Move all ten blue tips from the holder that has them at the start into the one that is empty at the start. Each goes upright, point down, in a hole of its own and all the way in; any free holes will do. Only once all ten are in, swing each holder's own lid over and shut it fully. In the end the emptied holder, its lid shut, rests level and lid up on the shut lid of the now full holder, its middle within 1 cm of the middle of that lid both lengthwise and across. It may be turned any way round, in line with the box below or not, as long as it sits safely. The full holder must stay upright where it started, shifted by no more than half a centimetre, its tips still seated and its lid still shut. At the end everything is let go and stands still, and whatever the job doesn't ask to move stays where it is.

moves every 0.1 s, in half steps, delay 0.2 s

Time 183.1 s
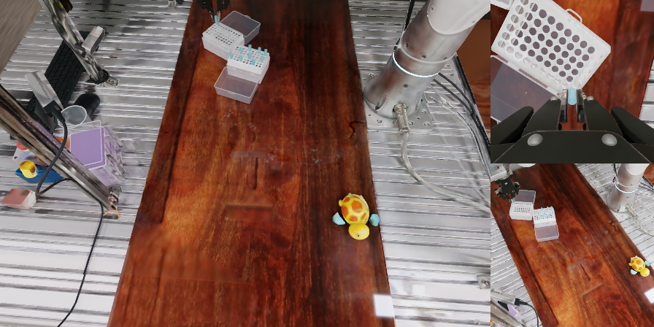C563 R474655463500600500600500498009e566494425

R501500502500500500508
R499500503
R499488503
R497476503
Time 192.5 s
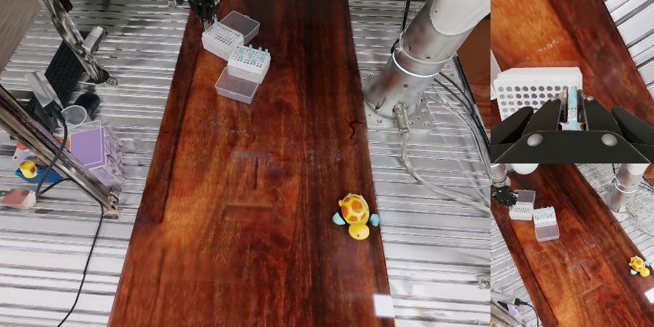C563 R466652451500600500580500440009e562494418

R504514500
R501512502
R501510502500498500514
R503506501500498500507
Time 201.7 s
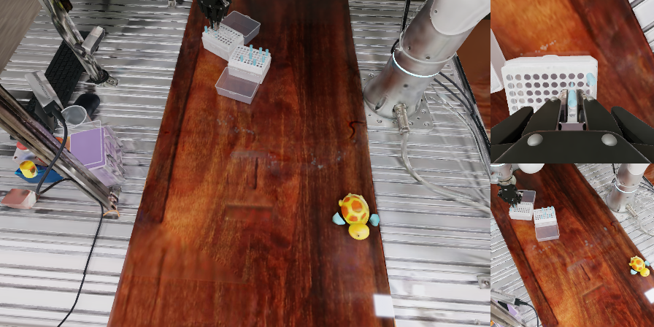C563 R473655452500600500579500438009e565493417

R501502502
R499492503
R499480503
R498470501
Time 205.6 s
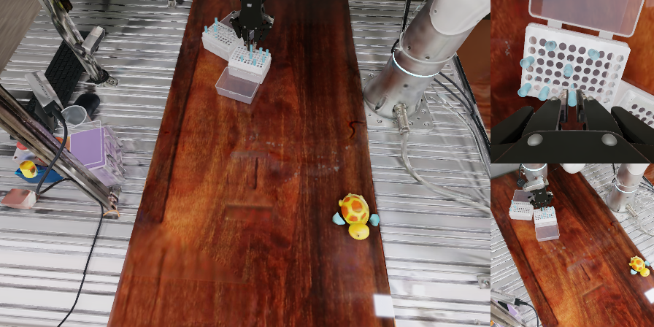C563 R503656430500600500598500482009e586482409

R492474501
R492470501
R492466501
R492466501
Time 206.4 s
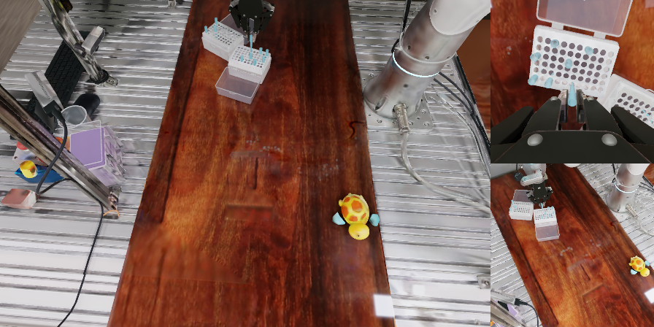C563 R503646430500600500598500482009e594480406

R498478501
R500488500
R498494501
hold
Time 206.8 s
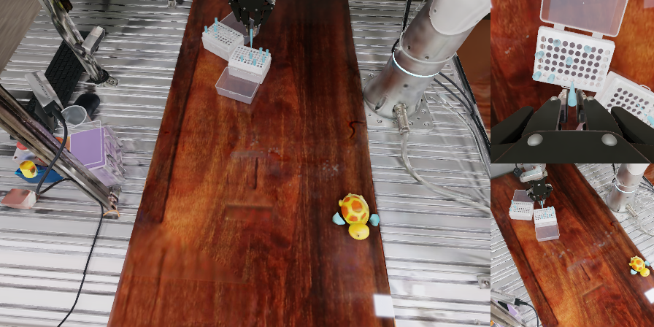C563 R503642430500600500598500482009e597480405

hold
R483496511500510500491e485502506
R445494546498532501491e452510521
R402494593498552501491e413522541
R381496634500564500491e392534552
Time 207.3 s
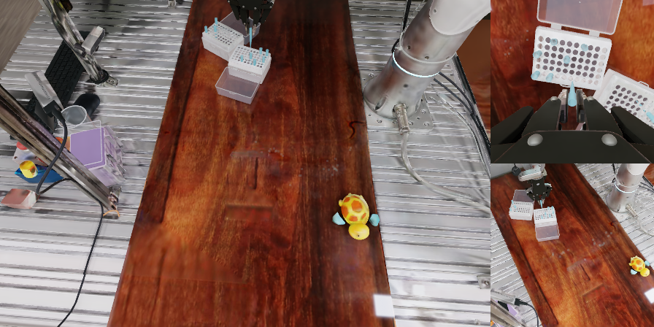C563 R500641432500600500596500472009e593481407

R387498642503562501491e397540550
R419498610503542503491e428532535
R458498556501516504491e465516516
R485498517
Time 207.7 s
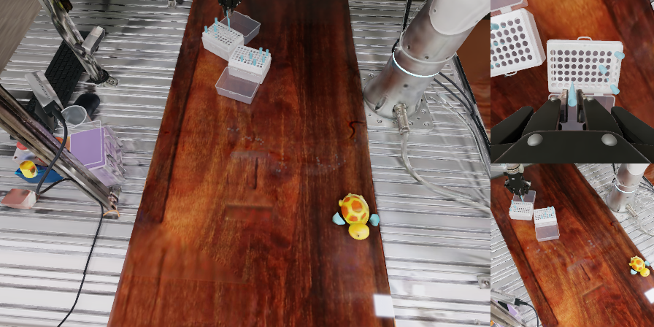C563 R482642455500600500578500437009e579485413

R496500501
hold
hold
hold
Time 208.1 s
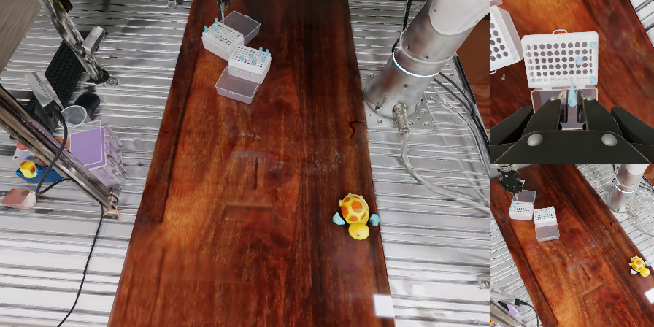C563 R480641457499600500577501436009e576487415

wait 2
R503508501
R506514500
R508518499
R510518498
R506518500
R506518500
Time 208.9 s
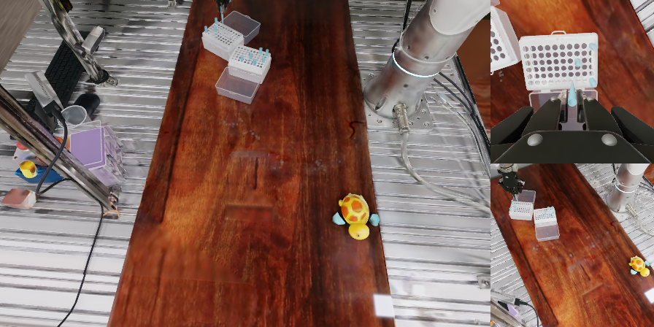C563 R480643457499600500577501436009e575487415

R506522500
R506524500
R506526500
R506526500500500496491
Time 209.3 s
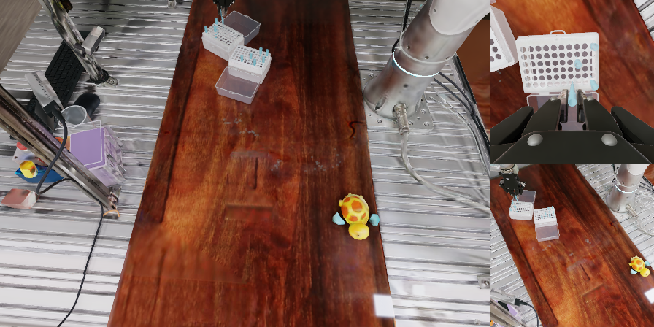C563 R480647457498600500577501436009e573488416

R506526500
R504524499
R502516499
R504516499
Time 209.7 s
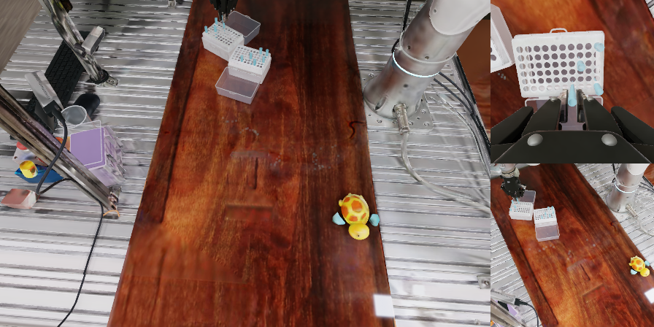C563 R481651457500600500577500436009e570490417

R504518499
R504516500
R504514500
R503512501
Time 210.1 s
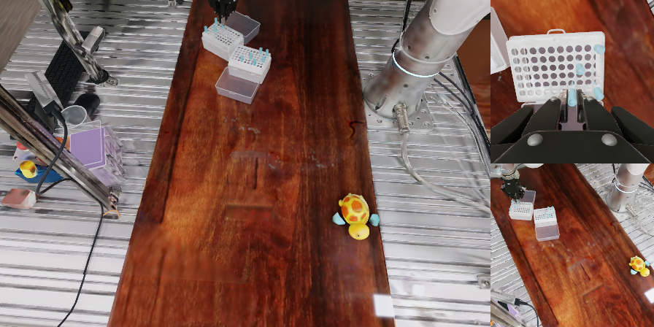C563 R480654457500600500577500436009e568491417

R502508499500500500514
R502504499500500500507
R503502501500500500507
hold
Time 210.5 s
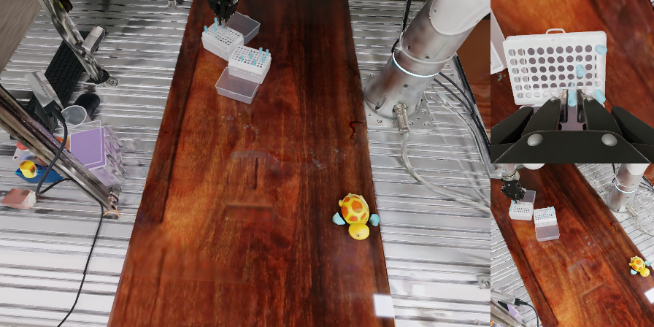C563 R480655457500600500577500436020e567491418

R502490499
R502480499
R500470500
R498466501
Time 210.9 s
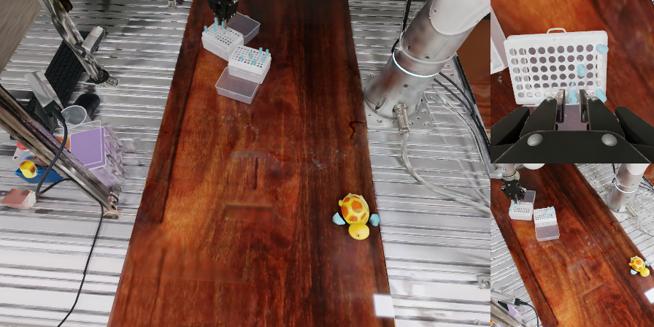C563 R481654457501600500577500436016e568491418

R501478502
R501490502
hold
hold
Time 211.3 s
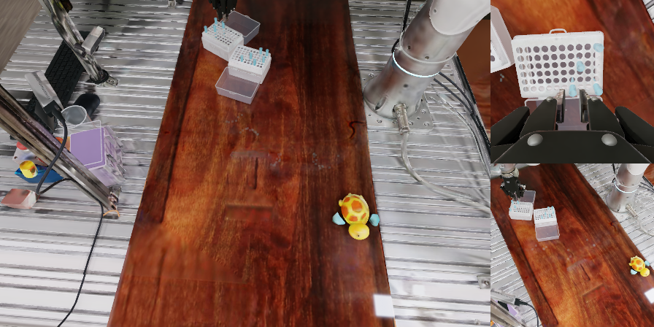C563 R480650457500600500577500436016e571489417

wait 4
R505500481500492500500e507496495
R516500431498466501500e524486484
R533498373498438501500e544474470
R555500331500420500500e561468458
R575504326499416498500e567468458
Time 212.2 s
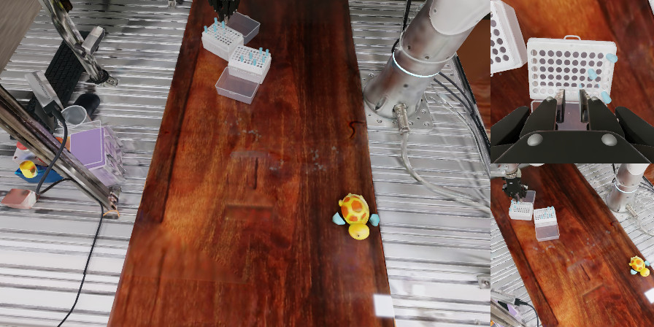C563 R482649450499600500586501449016e574488415

R582510355501426497500e562476467
R563510410501452497500e543484478
R537508459501480497500e520494490
R512504491
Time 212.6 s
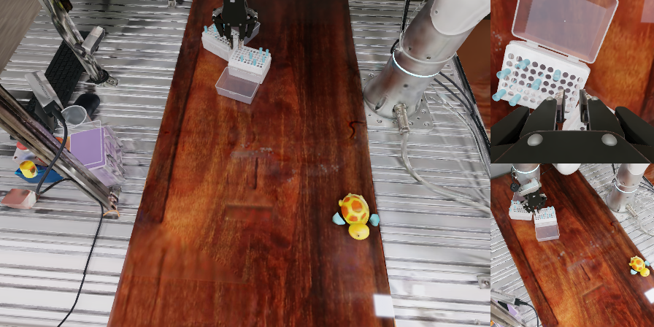C563 R494650420499600500600501504016e585483408

hold
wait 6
R502506499
R504512499
R508522499
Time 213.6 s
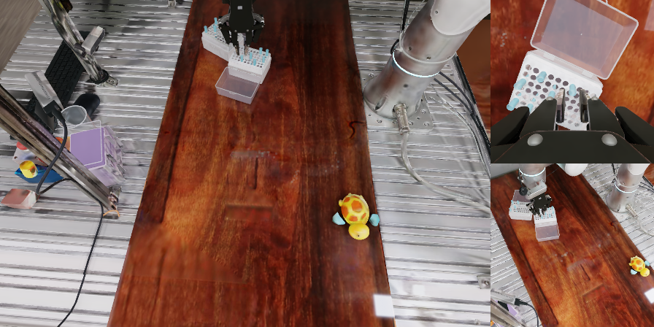C563 R495650419499600500600501505016e586482407

R508528499
R508528499
R506526500
R504518500
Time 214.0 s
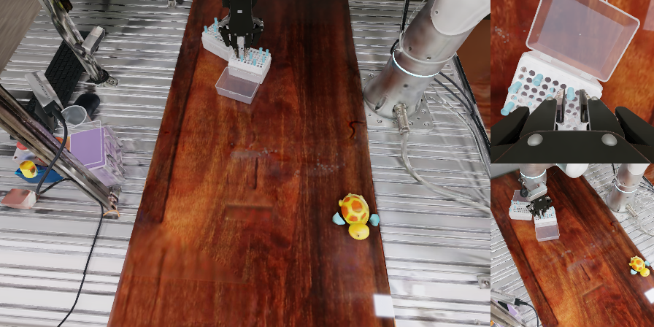C563 R495654419499600500600501505016e584483408

R504514500
R502508499500500500484
R502504499500500500484
R504502500499500498486
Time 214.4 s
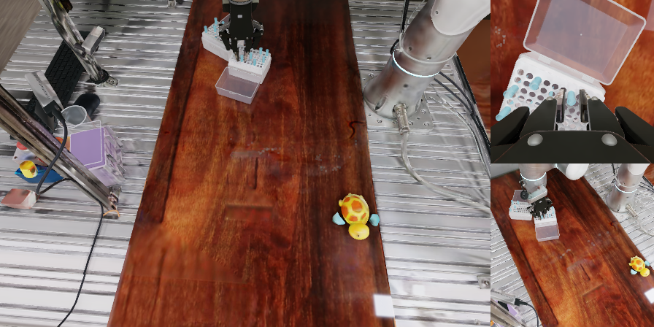C563 R495656419499600500600501505015e582484409

R503502501499500498491
R500500500500500500491
R497496499500500500491
R497490499
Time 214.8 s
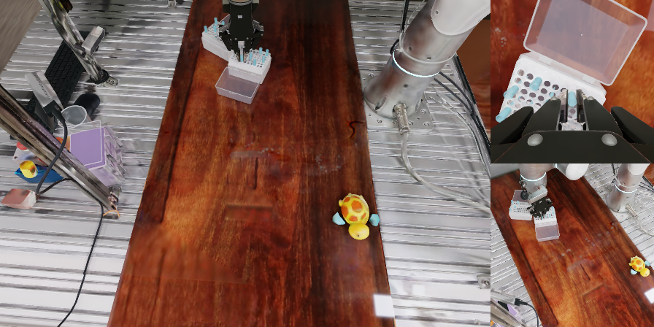C563 R496656419499600500600501505009e581484409

R497484499
R494478500
R494474500
R494470500
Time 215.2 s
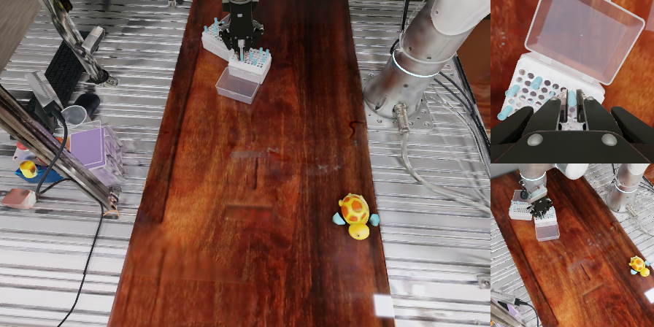C563 R496655419500600500600500505009e583483408

R494466500
R494464500
R494464500
R494466500
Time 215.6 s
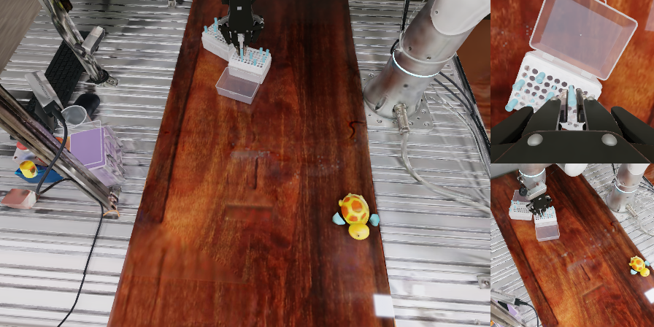C563 R496649419500600500600500505009e587482407

R496466501
R498472501
R500478500
R502488499
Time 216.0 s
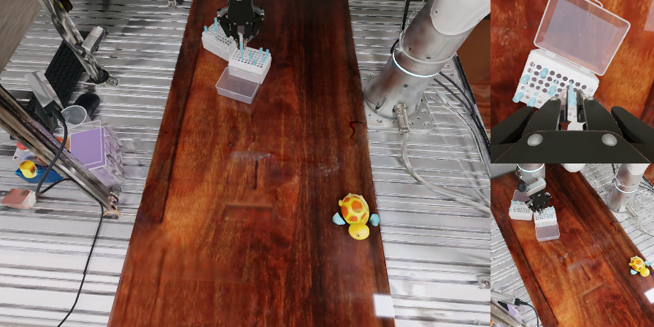C563 R496644419500600500600500505009e591481406

R500494500
hold
hold
R493498505500506500491e494502502
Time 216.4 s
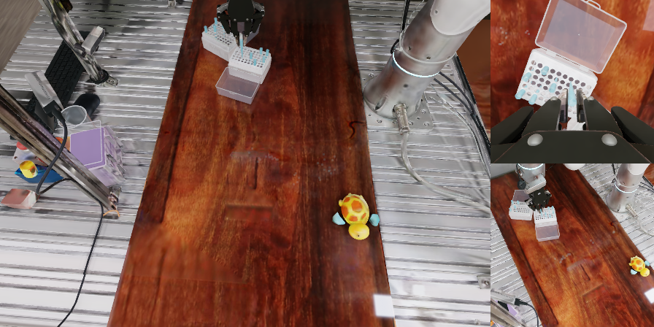C563 R496642419499600500600500505009e592481405

R472496522498522501491e478506509
R448496547497540499491e455512518
R427496575497554499491e436518523
R412496593498562501491e427524527
R412496602501564502491e427528527
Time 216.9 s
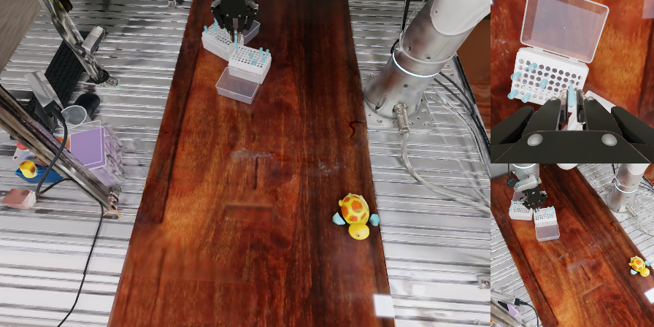C563 R490641424500600499599499485009e588482407

R422500600503558501491e432528525
R437500585503546501491e444526520
R458500558503528501491e463518515
R478498526501512502491e483508507
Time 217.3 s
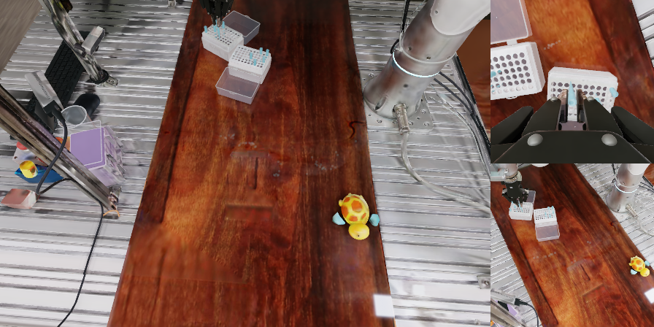C563 R475642444500600500581500442009e575486412

R494500507
hold
hold
hold
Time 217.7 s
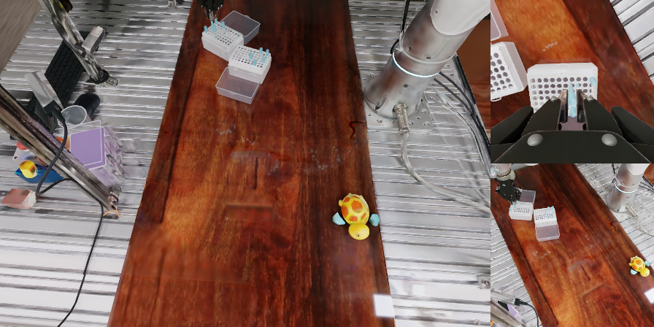C563 R472641447499600500578501438009e572488413

R499508503
R499514503
R501518502
R503516501
R504518500
R506518500
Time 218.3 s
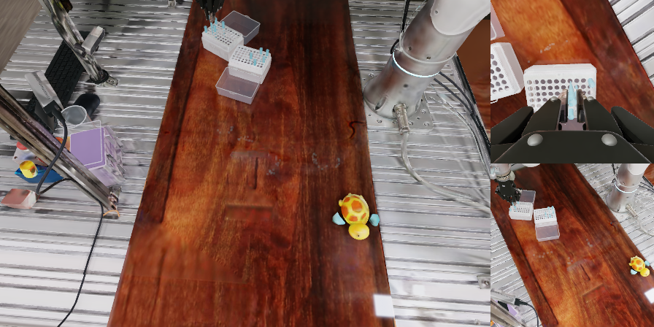C563 R472643447499600500578501438009e571489414

R506522498
R506524498
R506526498
R507526497
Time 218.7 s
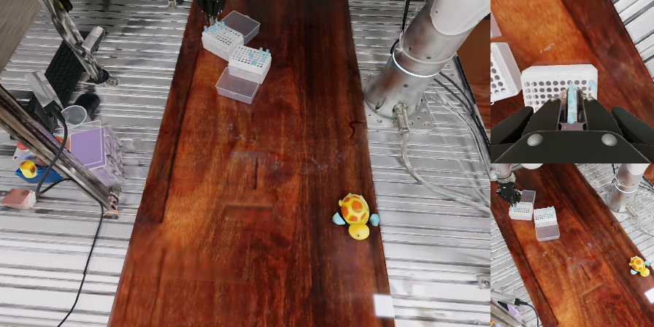C563 R472647447499600500578501438009e569490414

R507528497
R507526497
R506518498
R506516498
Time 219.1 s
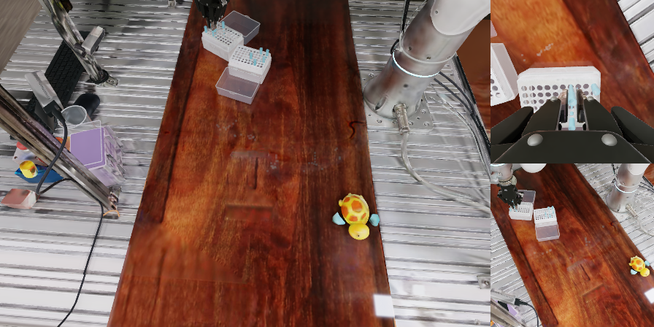C563 R472651447499600500578501438009e567491415

R501518497
R506518498
R506516498
R502514499
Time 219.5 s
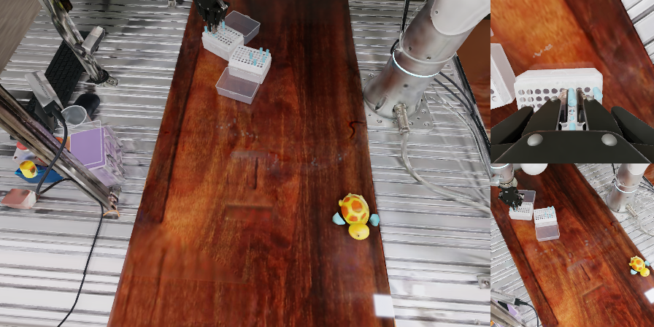C563 R472653447499600500578501438009e566492415

R501510497501500497514
R502504499501500497507
R499500498500498500507
R496500501
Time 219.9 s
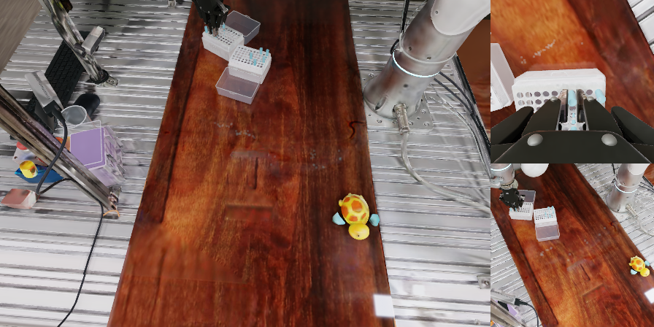C563 R473655447500600500578500437020e564492415

R496488501
R497478499
R497470499
R497466499
